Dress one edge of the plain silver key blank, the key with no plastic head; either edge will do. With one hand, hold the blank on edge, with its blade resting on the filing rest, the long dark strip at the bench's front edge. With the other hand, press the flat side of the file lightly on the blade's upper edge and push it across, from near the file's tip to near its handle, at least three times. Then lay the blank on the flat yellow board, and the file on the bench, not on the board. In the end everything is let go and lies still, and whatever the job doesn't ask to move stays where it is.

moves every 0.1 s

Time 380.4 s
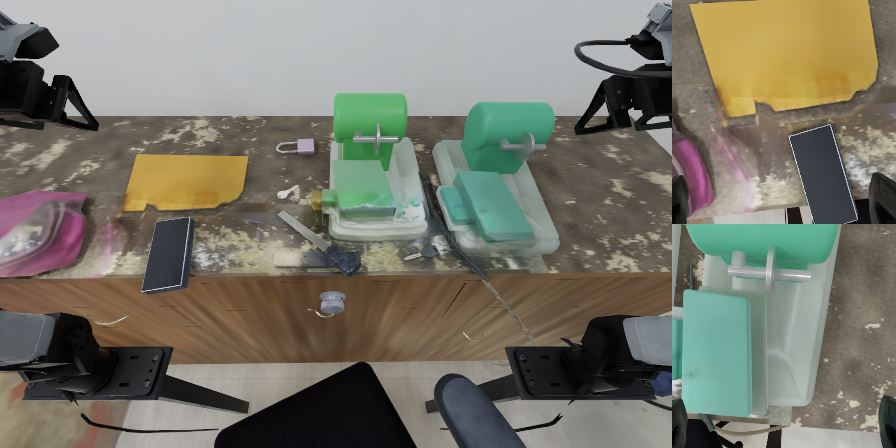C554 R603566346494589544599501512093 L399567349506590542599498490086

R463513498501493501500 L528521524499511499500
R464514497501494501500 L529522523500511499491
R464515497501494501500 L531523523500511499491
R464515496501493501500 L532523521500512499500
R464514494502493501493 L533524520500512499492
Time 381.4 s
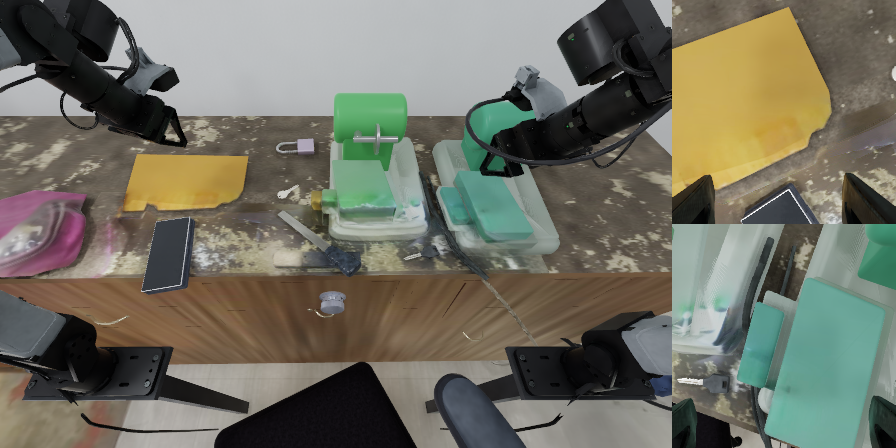C554 R571583343480589541593504537085 L424588366518590539593498462062

R466515487502494501493 L537526512501513499492
R467515486502494501493 L538526511501513499492
R467515486502493501500 L538526510501513499500
R467516485502493501500 L538527509501513499492
R467517484502493501500 L538528507501513499492
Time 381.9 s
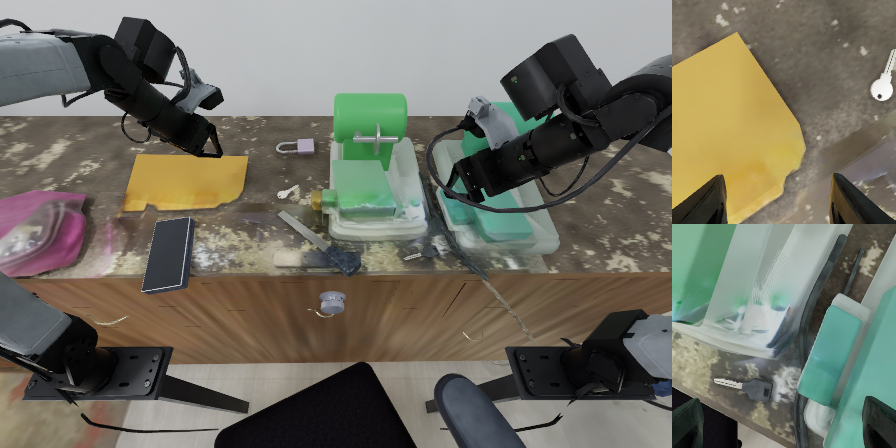C554 R556590337473588540587505548079 L438599371523590538586499449049

R468519483501494500500 L538528507501513499500
R469520482501494500493 L538528506502513499492
R469522482501494500493 L538528505502513499492
R469522481501494501500 L539529504502513500500
R469522481501494501500 L539529502502512500500
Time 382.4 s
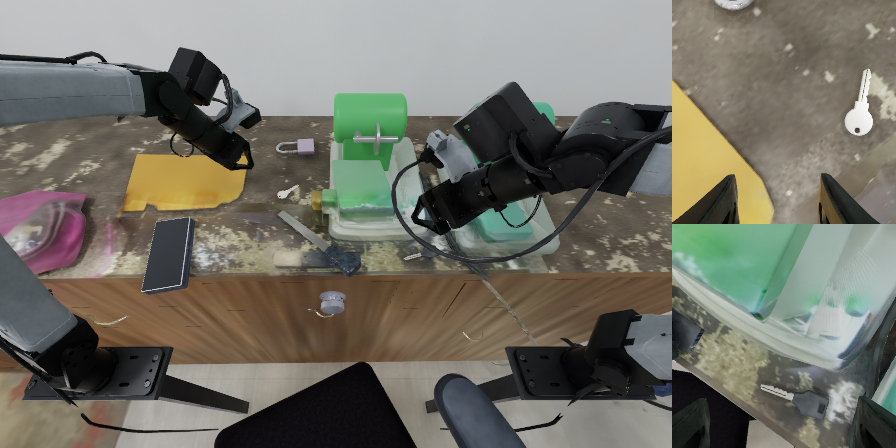C554 R541598330466586538581506558072 L452610375529588537578501438040

R469522481502494501500 L538530499501512500500
R470522481502494501500 L536529497501512500500
R469522484503495502493 L530525496500510500500
R467522486505496502493 L525520495500509500500
R469521488505497502500 L522516495500508500500
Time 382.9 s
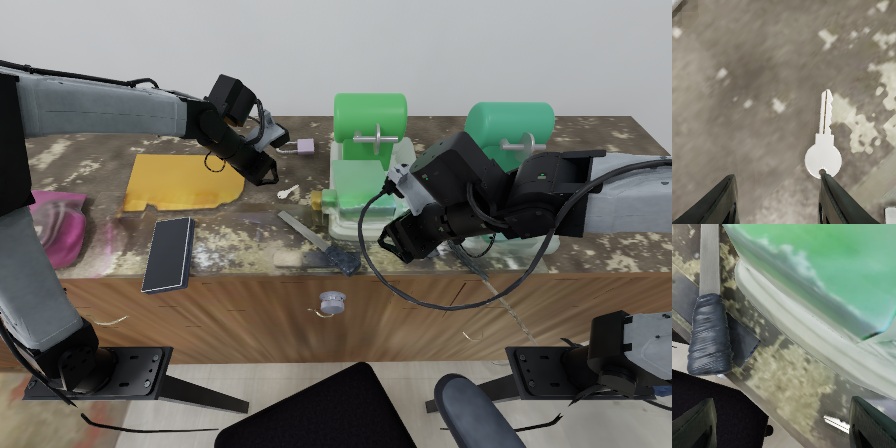C554 R526606323457582539574507567066 L464620374532588535571502429040

R472521492505498502500 L516510497500506500500
R476518497505499502500 L510506498500505500500
R480516498505499501500 L507502500501504499500
R489511498504500500500 L506500501501503499500
R491509499503500499500 L506500501501503499500
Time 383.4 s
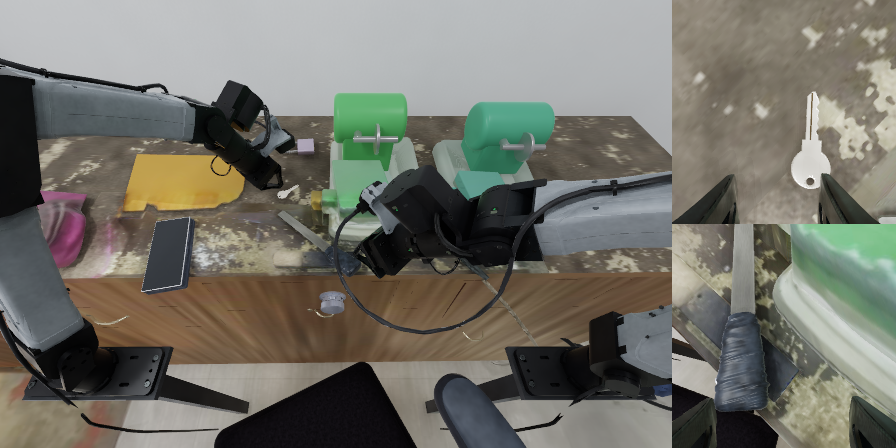C554 R516612322453578542572506569066 L466622373532589533569502428040

R490508500503500500500 L506500501501503499500
R489509500503500500500 L506500501
R490507500503499500500 L505500500
R491506500 L504499501
R492506500503499499500 L502498501
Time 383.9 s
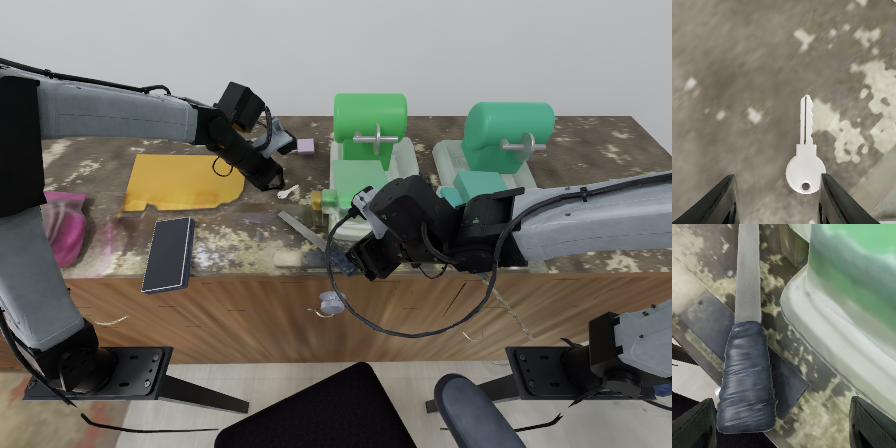C554 R513615323452576543571505570066 L467623373533588533567502426040

R491505500503499500500 L501498502
R489503500503499500500 L501498502
R492502500 L501498502
R494500500 L501498502
R494495500503500501500 L501498502
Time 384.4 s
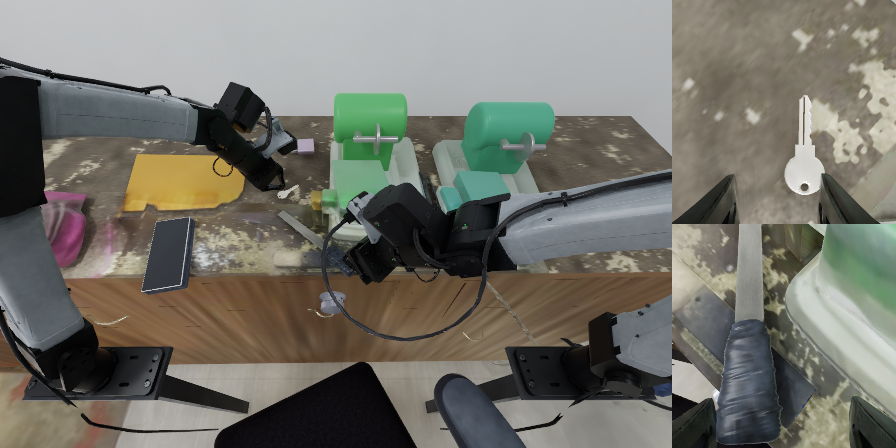C554 R511618323453577544571504570066 L467623373534588532567502426040

R494494500503500501500 L501497502
R494495500 L501497502
R494495501 L501497502
R495495501 L501498502
R495496501
